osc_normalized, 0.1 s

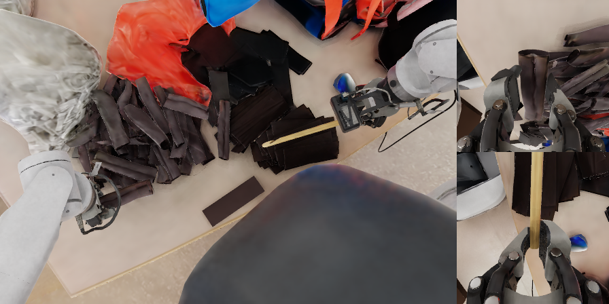R 231 -362 163, 16 39 -91, 94 -35 1, 11. L 437 164 118, 0 0 -100, 95 -32 0, 28. Camera 184 15 989, 18 -15 -97, -64 -77 0

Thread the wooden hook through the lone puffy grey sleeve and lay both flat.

[0.030, 0.048, -0.011, -0.010, 0.001, -0.007, 1.00, 0.011, 0.016, 0.003, -0.011, 0.012, -0.017, 1.00]
